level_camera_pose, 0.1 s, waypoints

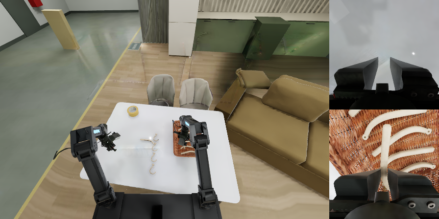R 137 966 509, -3 99 -14, 93 -2 -36, 11. L -421 933 431, 0 100 -2, -78 1 63, 21. Camera 1052, -1 75 66, 100 1 0
R534742377497599486593498464011 L395733358500600498422501563021

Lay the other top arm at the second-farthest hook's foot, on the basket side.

R529738378494599486588499452000 L395733358499600498422500563022
